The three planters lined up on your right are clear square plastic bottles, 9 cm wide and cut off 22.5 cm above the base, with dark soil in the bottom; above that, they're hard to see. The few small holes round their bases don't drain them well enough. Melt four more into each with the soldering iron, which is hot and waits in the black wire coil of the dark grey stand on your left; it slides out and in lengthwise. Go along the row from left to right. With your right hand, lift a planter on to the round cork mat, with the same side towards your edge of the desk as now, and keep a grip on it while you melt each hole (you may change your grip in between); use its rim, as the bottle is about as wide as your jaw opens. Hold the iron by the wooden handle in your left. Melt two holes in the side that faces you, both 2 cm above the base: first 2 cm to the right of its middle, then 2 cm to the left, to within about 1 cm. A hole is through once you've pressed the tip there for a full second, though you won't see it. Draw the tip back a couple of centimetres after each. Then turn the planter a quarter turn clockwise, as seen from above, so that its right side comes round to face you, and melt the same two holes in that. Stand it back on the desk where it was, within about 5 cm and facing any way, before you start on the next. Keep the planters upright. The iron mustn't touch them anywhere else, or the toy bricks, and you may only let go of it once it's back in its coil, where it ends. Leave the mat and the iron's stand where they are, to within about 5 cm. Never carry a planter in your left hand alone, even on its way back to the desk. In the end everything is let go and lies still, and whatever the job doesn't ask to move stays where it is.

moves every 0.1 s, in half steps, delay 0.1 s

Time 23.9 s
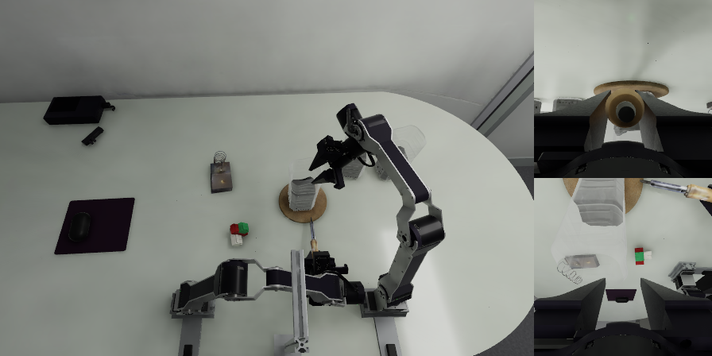C559 R530688362442581494508499400044 L537737320499564577400499500025

R508498501
R508500501
R507500503
R504500500
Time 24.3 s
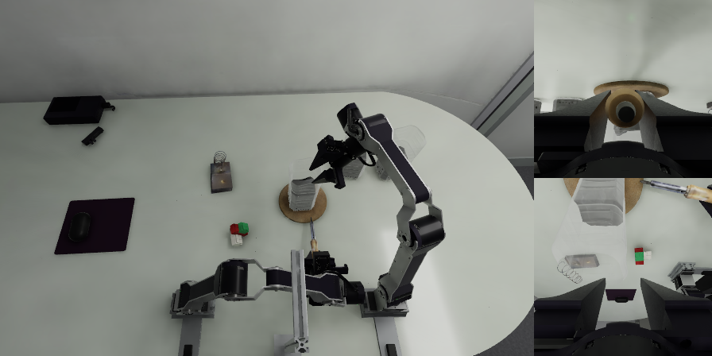C559 R531688362442581494509499400044 L537737320499564577400499500025

hold
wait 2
R494512500
R487524500
R482536502
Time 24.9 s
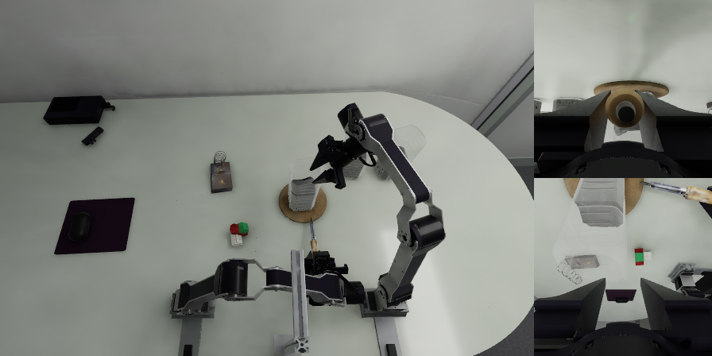C559 R531690362442581494509499400044 L537737320499564577400499500025

R477540498
R477540498
R480536497
R488522498
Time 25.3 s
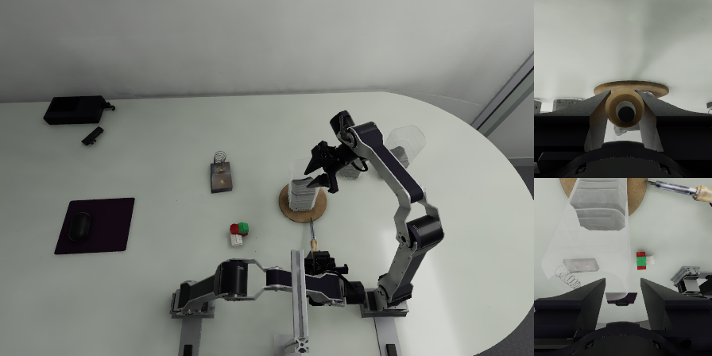C559 R527696362442581494509499400044 L537737320499564577400499500025

R494510498500502500460
R498502499500502500460
R498500499500500500471
R498498499502500501491
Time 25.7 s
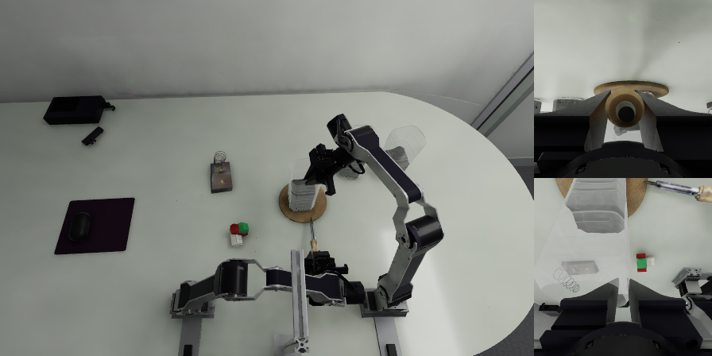C559 R526698362442582494508498400006 L537737320499564577400499500025

hold
R497498503
R497498503
R499484504
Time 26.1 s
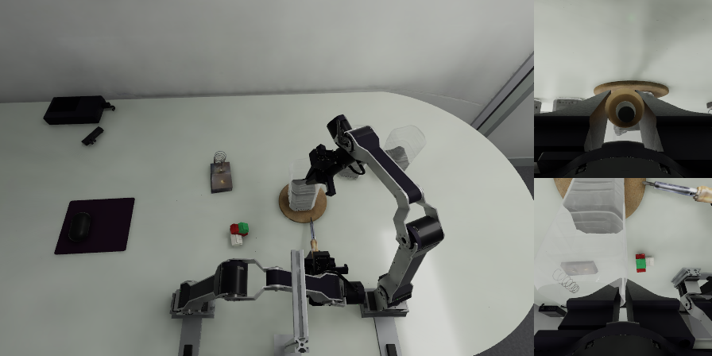C559 R526699361443582494508498400002 L537737320499564577400499500025

R499470502
R499458502
R497448501
R495456502505500504499
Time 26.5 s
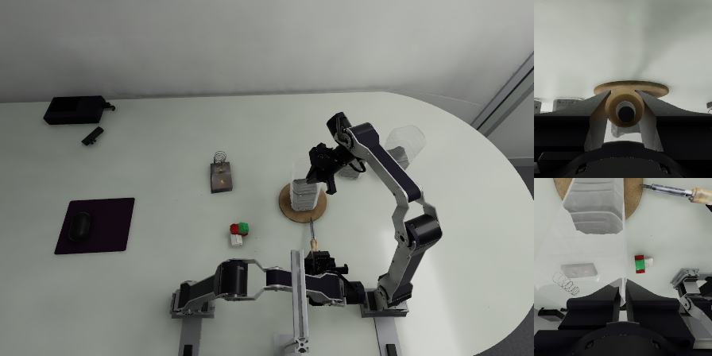C559 R527696361445583493508496400002 L537737320499564577400499500025

R495470502505500504499
R496482500
R498484499
R498484499
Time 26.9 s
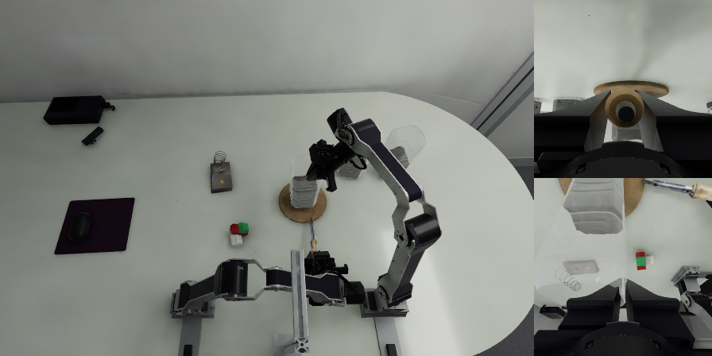C559 R527694362445583493508497400002 L537737320499564577400499500025

R498484499
R498488499
R499490497
R501494498
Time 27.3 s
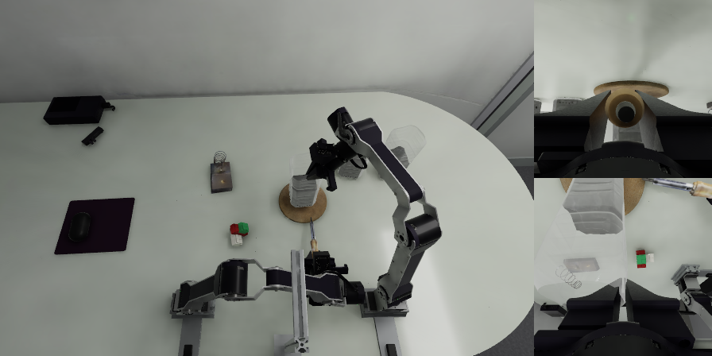C559 R527692362444583494508498400002 L537737320499564577400499500025

hold
hold
hold
R496500500500510500499
R493500502500520500499
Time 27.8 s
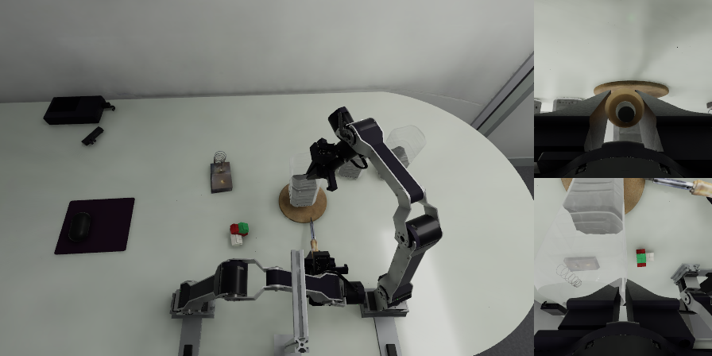C559 R526692362443582495504497400002 L537737320499564577400499500025

R489500502503528499499
R488500504503534499499
R488500504503534499499
R487500506504534500499
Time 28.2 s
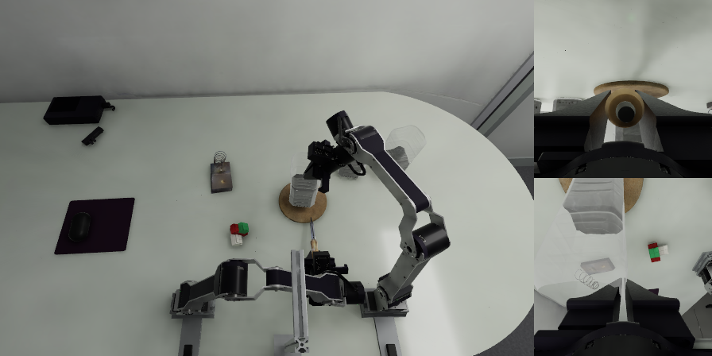C559 R524691362444582507484497401002 L537737320499564577400499500025

R488500510504536500499
R488500510504536500499
R489500511505536498499
R489500513505536498499
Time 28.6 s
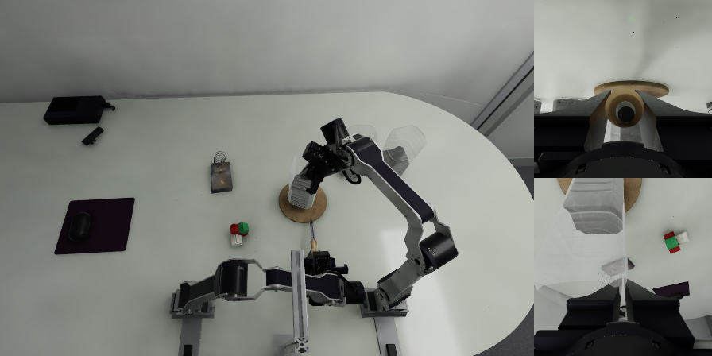C559 R522691364448583521458497409002 L537737320499564577400499500025

R490498515504536500499
R489496517504536500499
R491496518505536498499
R492494521507536498499
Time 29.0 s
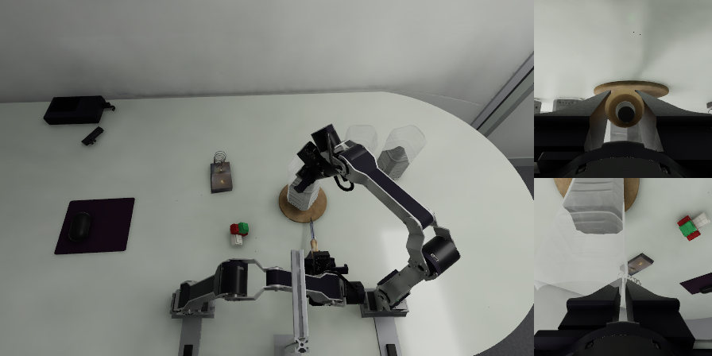C559 R520691365456583534434496425002 L537737320499564577400499500025

R492494521507536498499
R493494523505538498499
R493496523505538498499
R495498524503538497499
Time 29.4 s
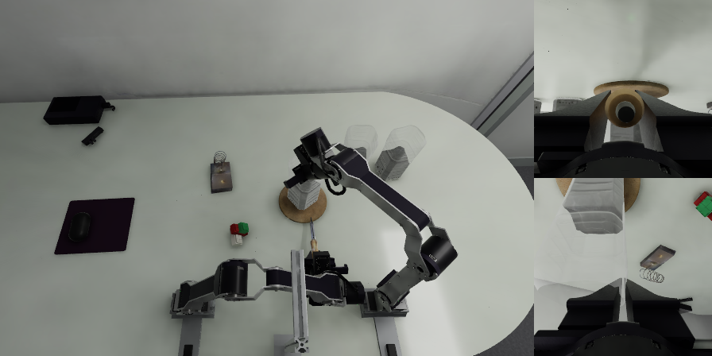C559 R518690368467583545417497445002 L537737320499564577400499500024

R498500523504538495499
R497500525504538495499
R499498525504538495499
R502498524504538495499
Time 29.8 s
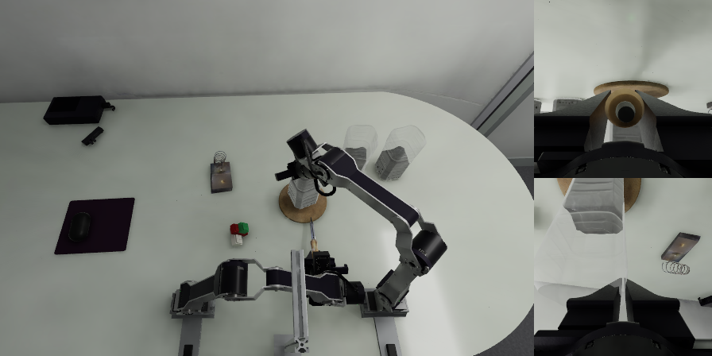C559 R518690371479583552406497466002 L537737320499564577400499500024

R504504525504536495499
R504512523504536495499
R503528516504524495499
R503540510503510493499
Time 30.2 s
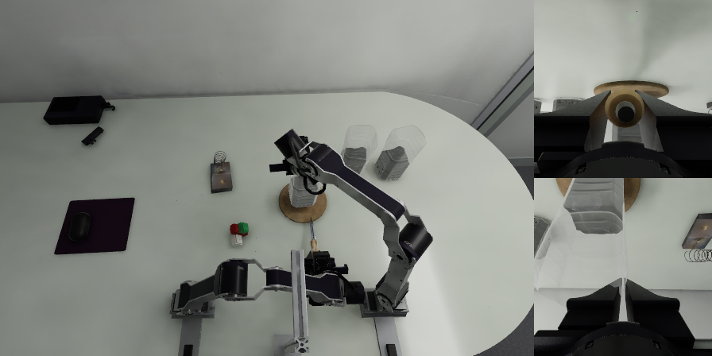C559 R518691374491583555401497489002 L537737320499564577400499500024

R505530508502504494499
R508530507502502494499
R509528505504502495499
R507526505504504495499
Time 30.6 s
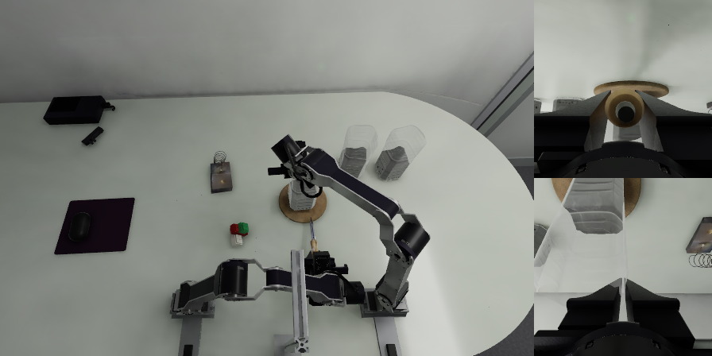C559 R517697374492583555401497490002 L537737320499564577400499500024

R509516504502504494499
R510518502500504494499
R511524500498502493499
R512528496498502493499
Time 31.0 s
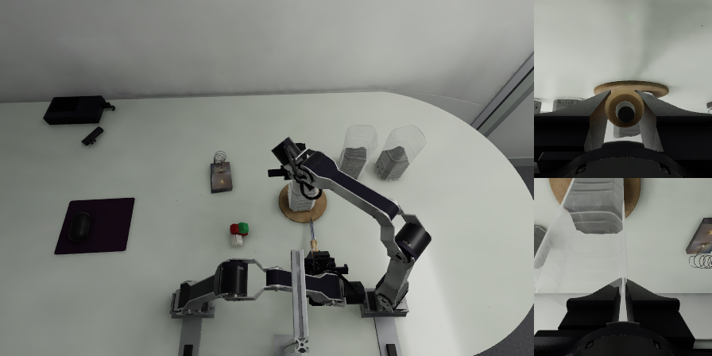C559 R517698374492583556401496490002 L537737320499564577400499500024

R511534493496502492499
R511536493495502492499
R508536495495502492499
R510534497495504492499
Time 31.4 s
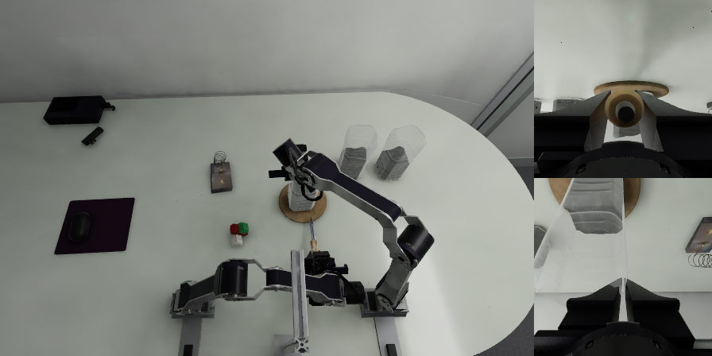C559 R517698373491582557401496490002 L537737320499564577400499500024

R511532498495504492499
R511532498495504492499
R510532497495502490499
R510532497495502490499
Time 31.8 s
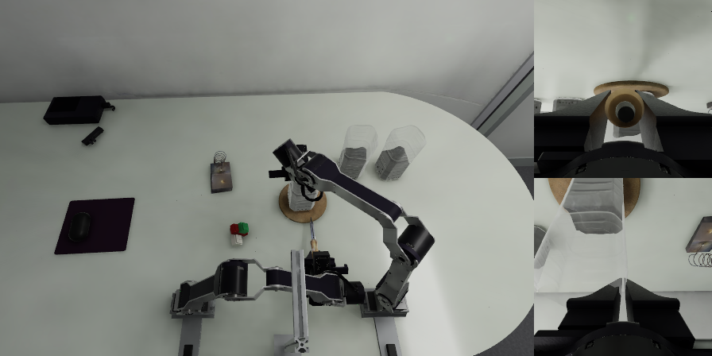C559 R517698373491582557401496491002 L537737320499564577400499500024

R509530499495502492499
R507528498494502493499
R509528499494502493499
R510528497494502493499 L490498515504500501490
R508528496494502493499 L481494529
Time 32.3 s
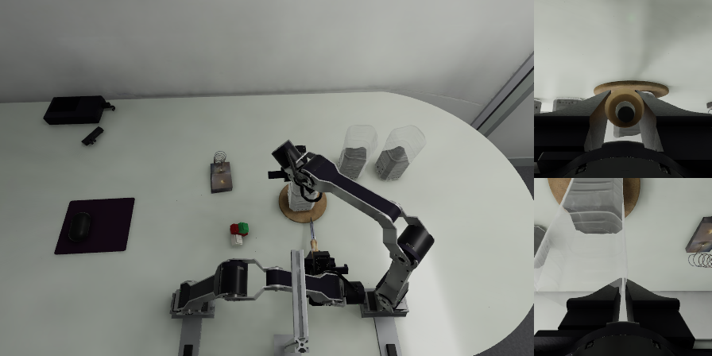C559 R517698373491581557401496490002 L537737320499563577400499500024

R508528496494502493499 L481496527
R508528495494502493499 L487492529
R508528495494502493499 L492492527
R509528493494502493499 L491492529
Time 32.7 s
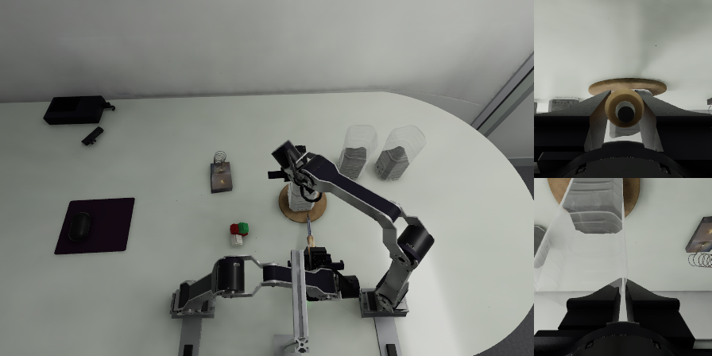C559 R517698373491581557401496490002 L534738325499563578400497501024

R509528493494502493499 L493494525
R509528493492502493499 L496494522
R508528495492502493499 L497496520
R508528495492502493499 L497496518
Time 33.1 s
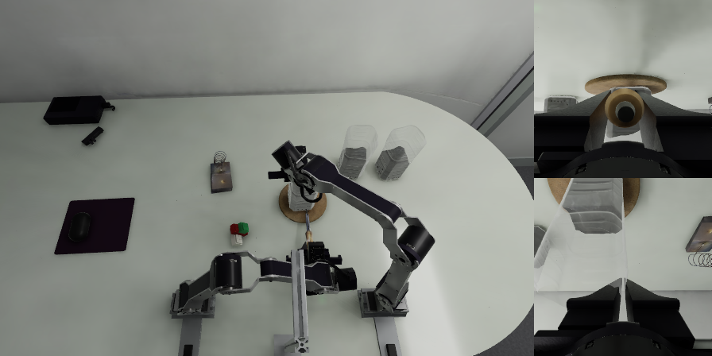C559 R517698373491581558401496491002 L533737328499563578400497501024

R509528493492502493499 L497496520
R508526495492500493499 L497494520
R509526493492500493499 L495494519503496497490
R507528492492500493499 L494494521503496497490
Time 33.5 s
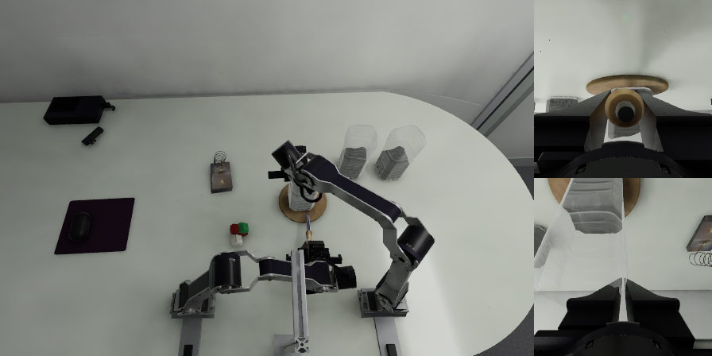C559 R517698373492581558400496491002 L533737328500563577400497502024

R507526492492500493499 L494494521503496497490
R507526492492500493499 L494494521504494500490
R507528492492500493499 L494494521504494500490
R507528492492500493499 L492496521504496500490
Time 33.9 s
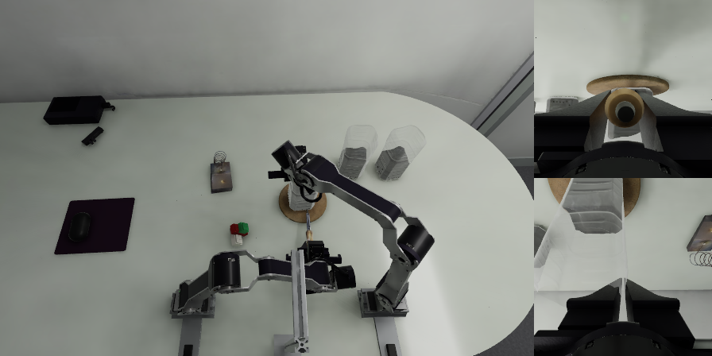C559 R517698373492581558400496491002 L533738328500563577400497502024

R507526492492500493499 L494494521504496500490
R507526492492500493499 L494494521504494500490
R507526492492500493499 L494494521503494499490
R507526492492500493499 L492494521504494500490
R507526492492500493499 L492494521504494500490
R507526492492500493499 L492494521504494500490
R507526492492500493499 L492492521
R507526492492500493499 L492492521
R507526492492500493499 L492494521
R507526492492500493499 L492494521
R507526492492500493499 L492492521
R507526492492500493499 L494494504
R507526492492500493499 L496494488
R507526492492500493499 L495494468
R507526492492500493499 L495498451
R507526492492500493499 L478498462
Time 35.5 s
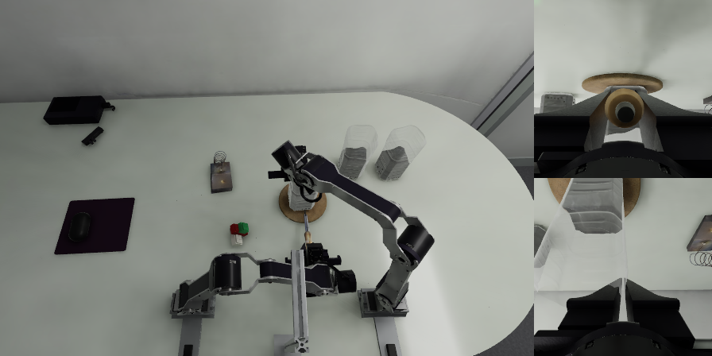C559 R517698373492581558400496491002 L532737324498562578400499498024

R507526492492500493499 L465498485
R507526492492500493499 L457498501
R507526492492500493499 L470494512
R507526492492500493499 L482492521
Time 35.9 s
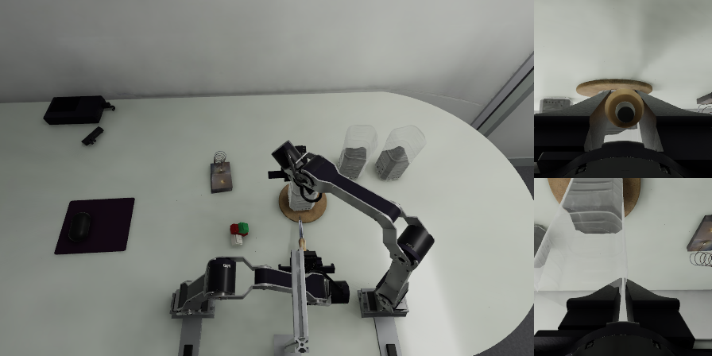C559 R517698373492581558400496491002 L526738321498562579400497500024

R507526492492500493499 L486492525
R507526492492500493499 L490494520
R507526492492500493499 L494496517
R507526492492500493499 L496496518
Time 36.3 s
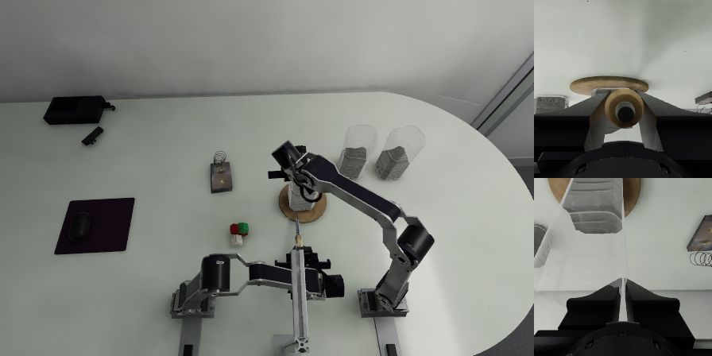C559 R517698373492581558400496491002 L524737324498562579400497500024

R507526492492500493499 L497496518
R507526492492500493499 L498496516
R507526492492500493499 L498496512
R507526492492500493499 L498496510
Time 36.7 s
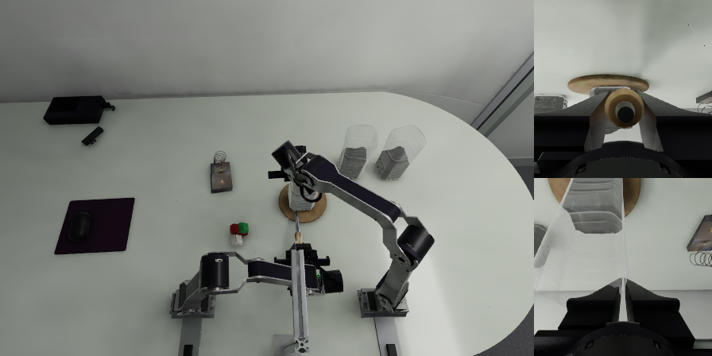C559 R517698373492581558400496491002 L524737327498562579400497500024

R507526492492500493499 L499496508
R507526492492500493499 L499496508
R507526492492500493499 L500496506
R507526492492500493499 L499496508
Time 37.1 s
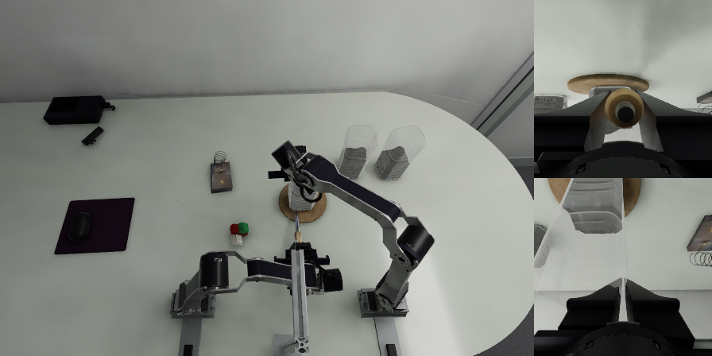C559 R517698373492581558400496491002 L524737327498562579400497500024

R507526492492500493499 L498496506
R507526492492500493499 L500496506
R507526492492500493499 L498496506
R507526492492500493499 L498498506
R507526492492500493499 L498498506
R507526492492500493499 L498498506
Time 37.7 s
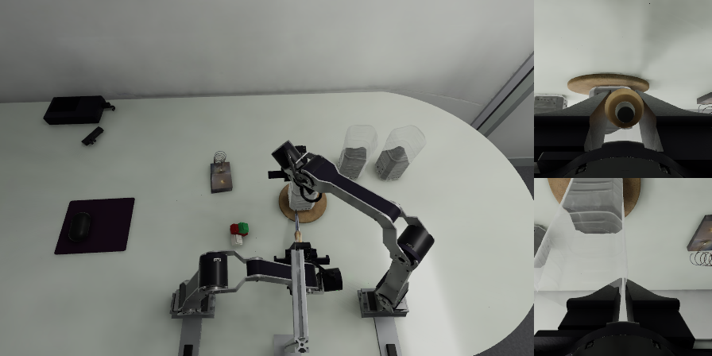C559 R517698373492581558400496492002 L524737327499562578400498500024

R507526492492498493499 L498498506
R507526492492498493499 L499498504
R507526492492498493499 L499498504
R507526492492500493499 L498498506
R507526492492500493499 L498498506
R507526492492498493499 L499498504
R505528491492498493499 L499498504
R505526491492498493499 L499498504
R505526491492498493499 L499498504
R507528492492498493499 L499498504
R505526491492498493499 L497498503
R505526491492498493499 L496500505
R505528491492498493499 L497498503
R505526491492498493499 L499498504
R505526491492498493499 L499498504
R505522493494498493499 L499498487
R504516495496498494499 L499498468
R503510497498498493499 L512498451
R502504501500498494499 L528504438497506503490
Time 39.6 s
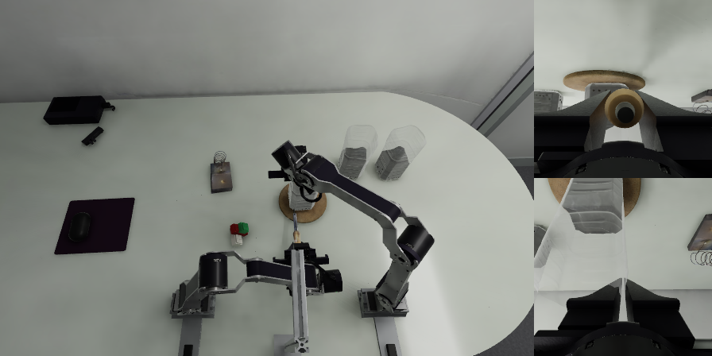C559 R517698373492581558400496492002 L523736325497561579400499496024

R502490501 L550508452497508503490
R503474499 L563512474497506503490
R504450508499496497499 L562514487
R504430517503494499499 L555516491
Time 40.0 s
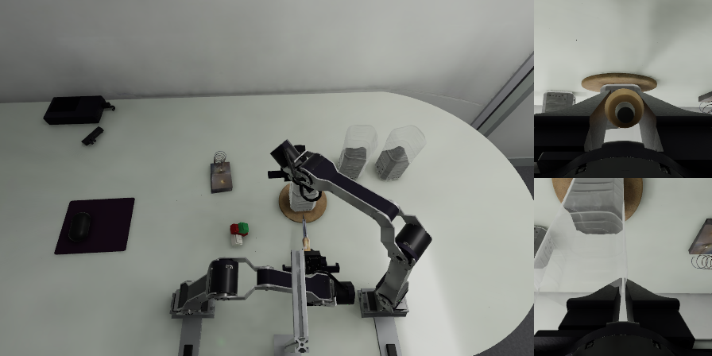C559 R518698372495584554400500490002 L533735321499561579400499499024

R504436551507484503499 L532514489
R506448581514478507499 L515512489
R511466585512480507499 L504510489
R510474581511478504499 L502508488
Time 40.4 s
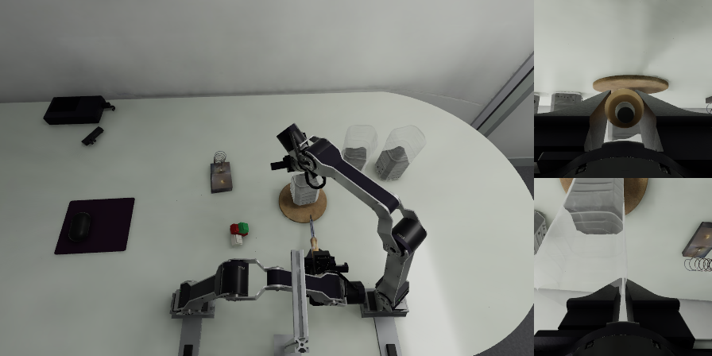C559 R519695382488585551403500477002 L537736321498561579400499498024

R508472582511476504499 L502508488
R507464584514478507499 L503508486
R511462585515478506499 L502506488
R510460587513474505499 L501504492
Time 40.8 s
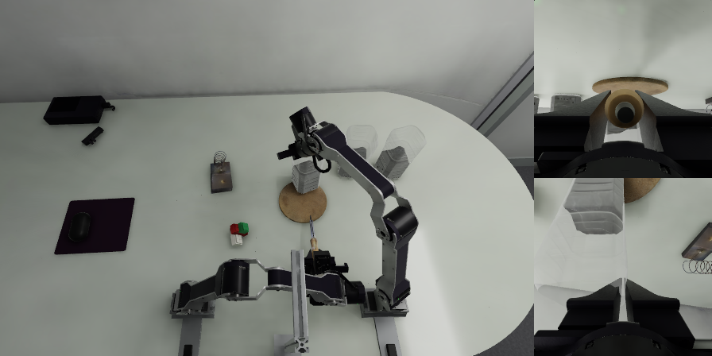C559 R521698394478586546409498460002 L537737321498562579400498499024

R511462585513476505499 L502502494
R512462581515480506499
R511462574515480506499
R508460565515482506499
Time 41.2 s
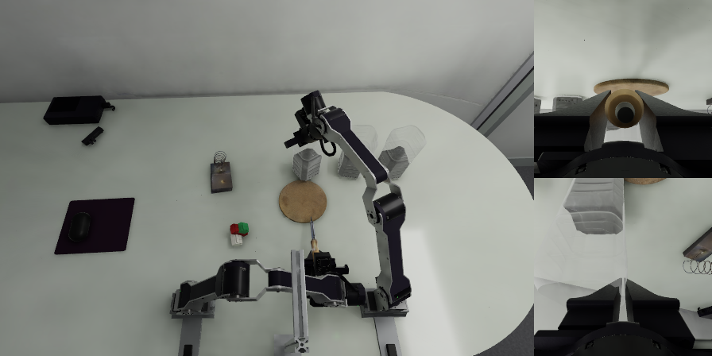C559 R523699406471586542415497447002 L537737320498562579400498499024

R504458551515488506499
R501466532516494504499
R501474520514496503499
R501482515514496503499
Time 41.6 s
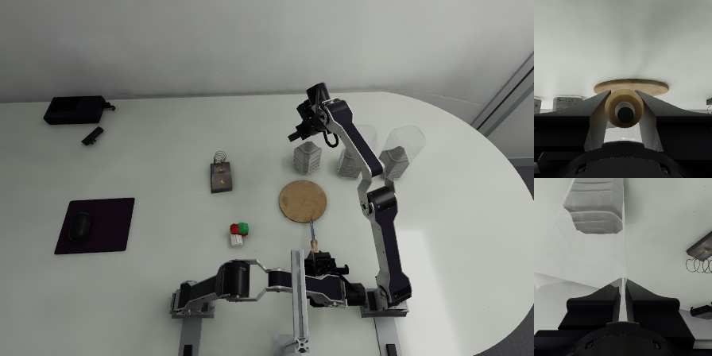C559 R524700413467585541419497441002 L537737320498562579400498499024

R501484513512496502499
R501488513511498500499
R502492511508500501499
R500494511508500501499
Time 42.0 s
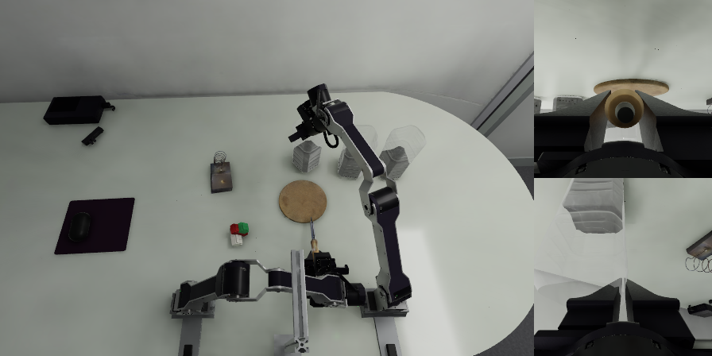C559 R524700413465584542420497440002 L537737320498562579400498499024

R502496511508500501499
R500500511506500500499
R502502511506500500499
R501502509506500500499
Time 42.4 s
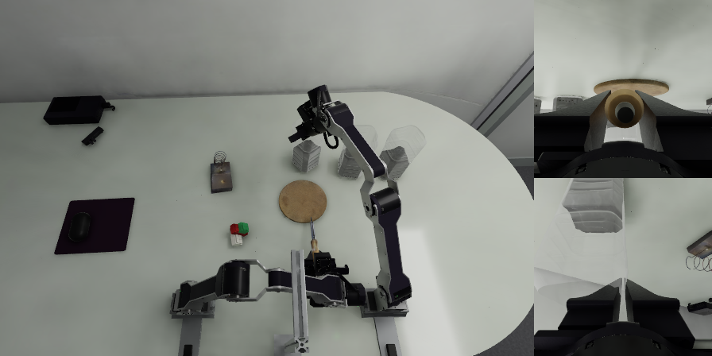C559 R524701413465583544420497440002 L537737320498562579400498499024

R501500509
R501500509
R500500511
R500500511
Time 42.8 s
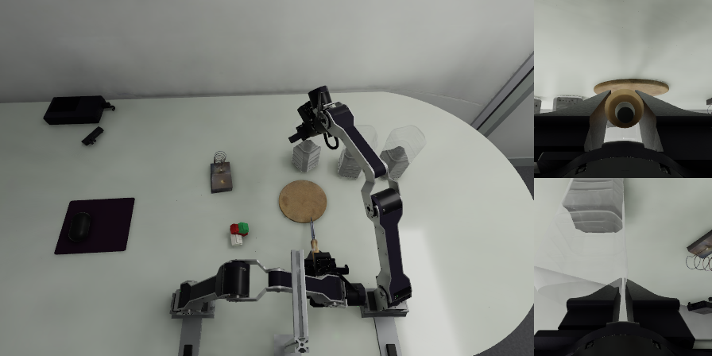C559 R524701413464582544420498440002 L537737320498562579400498499024

R500500511
R501500509
R500500506
R500500500500500500499
R500500500
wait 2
R501500503501500498540
R501500503501500498540
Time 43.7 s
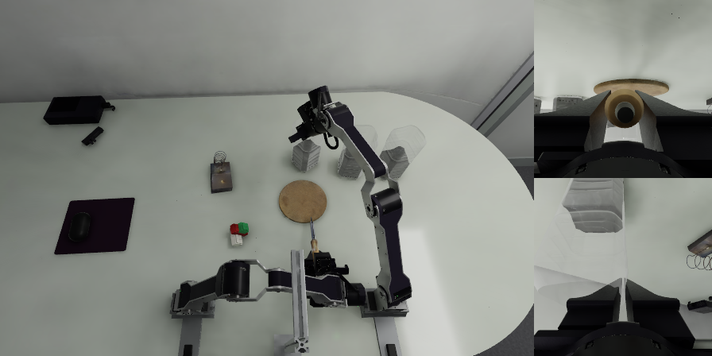C559 R524701414464582545420498440007 L537737320498562579400498499024

R503500499500500500532
R501492496500500500512
R503492499
R501492498
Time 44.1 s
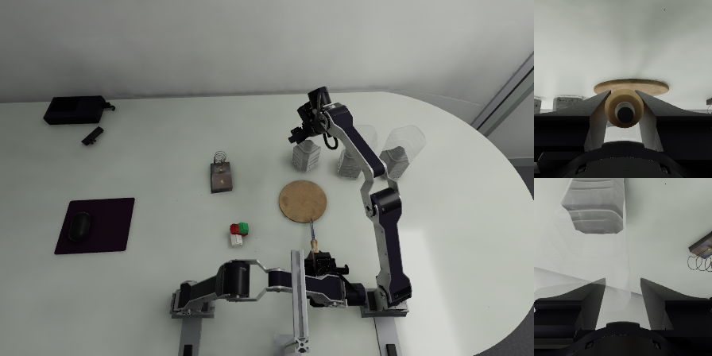C559 R524702414464582544420497440044 L537737320498562579400498499024

R501496498
hold
R505478491501498498500
R509460486
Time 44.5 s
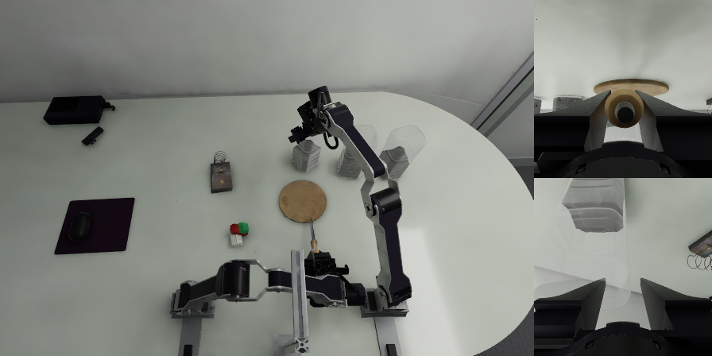C559 R524701414464582544420498440044 L537737320498562579400498499024

R533436480504504500500
R555422478507510498500
R575446483504518500500
R579480489500524500500
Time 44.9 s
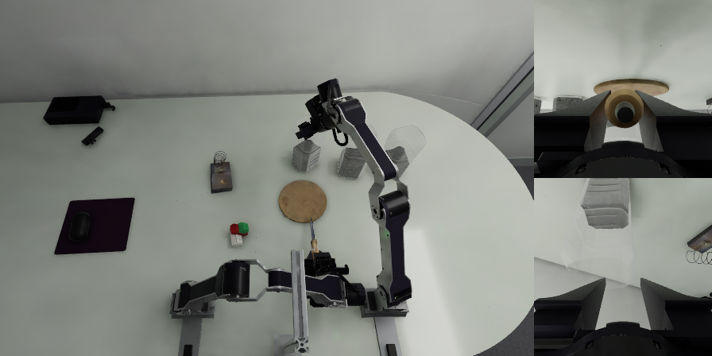C559 R531690410467581547418500443044 L537737320498562579400498499024

R574508491496526499500
R574512491498528499500
R572508491500528500500
R572502491500526500500
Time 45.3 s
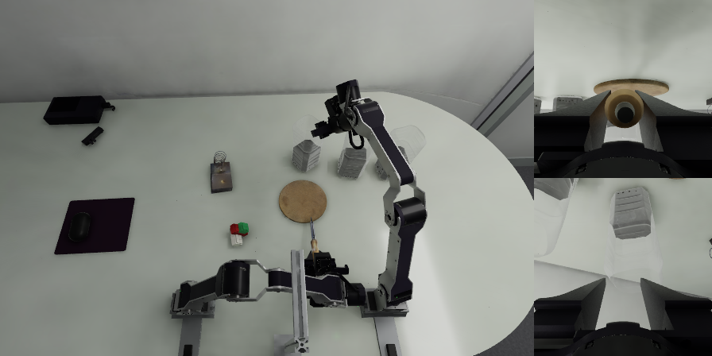C559 R548689408477582553408500460044 L537737320498562579400498499024

R573504493500526500500
R575506494500528500500
R573506493500526500500
R571504492500526500500
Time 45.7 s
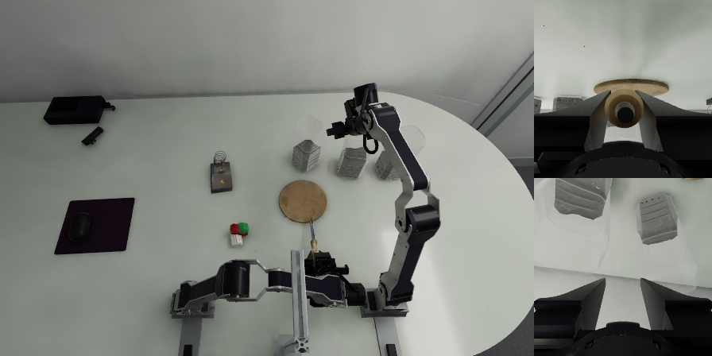C559 R562690407487582556403500477044 L537737320498562579400498499024

R573504493500528500500
R570502494500526500500
R566502495502524501500
R560502495502522501500
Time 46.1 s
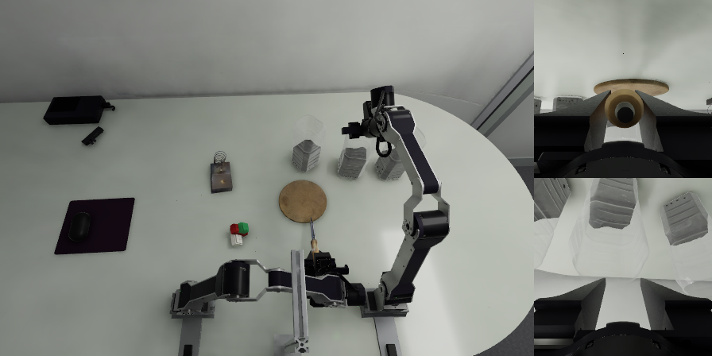C559 R576690406497582557400500494044 L537737320498562579400498499024

R551502496500520500500
R542502496500516500500
R530502499500512500500
R527502497502510501500
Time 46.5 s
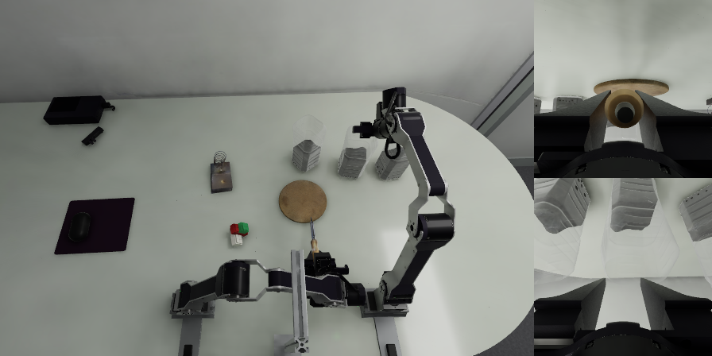C559 R584690405502582557400500504044 L537737320498562579400498499024

R522502500502508501500
R520500499500508500500
R517500500500508500500
R517500500500508500500
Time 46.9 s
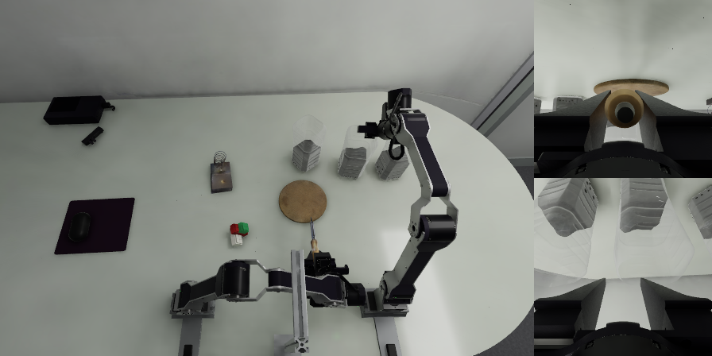C559 R588691405505582557400500509044 L537737320498562579400498499024

R517502500500508500500
R515502499500506500500
R509502499
R504502501
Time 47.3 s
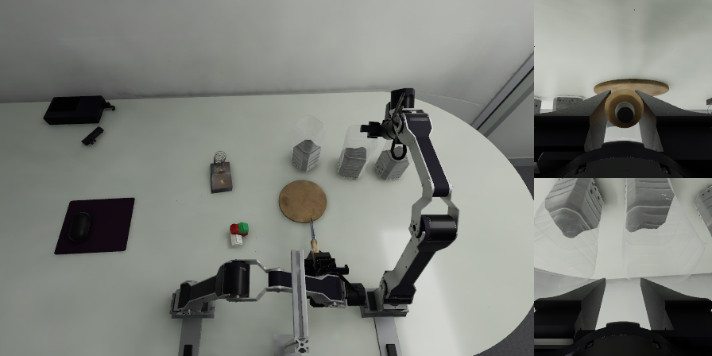C559 R590690405507582557401500512044 L537737320498562579400498499024

R502500501
hold
R499512508
R497524514
R495538519
